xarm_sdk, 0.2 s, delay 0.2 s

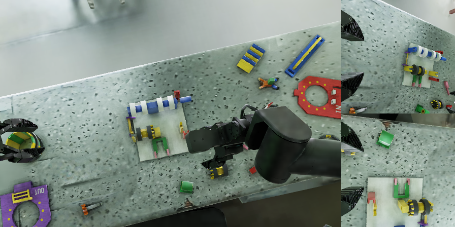R 313 -137 119, 3 34 -94, 100 7 6, 61. L 400 300 211, 14 -56 -82, -97 -25 0, 55. Camera 148 -13 1018, 31 -5 -95, -17 -99 0
right.set_servo_cartesian([312.9, -136.7, 119.1, 176.5, -19.8, 95.0])
right.set_gripper_position(494)
left.set_servo_cartesian([399.8, 300.2, 211.3, -179.8, -35.1, -75.9])
left.set_gripper_position(446)

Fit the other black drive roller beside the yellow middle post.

right.set_servo_cartesian([286.3, -173.2, 111.7, 178.1, -17.5, 95.2])
right.set_gripper_position(500)
left.set_servo_cartesian([399.8, 300.1, 211.2, -179.8, -35.1, -75.9])
left.set_gripper_position(451)
